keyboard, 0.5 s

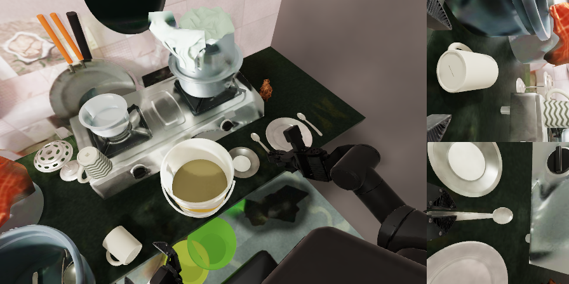R 236 769 429, -36 76 54, 83 -1 56, 10. L -231 754 60, -79 35 51, 57 10 82, 108. Camera 819, 0 84 54, 100 0 0

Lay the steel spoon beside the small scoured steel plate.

R> f20 s1 k1 x10 L> a50 f19 w30 i1
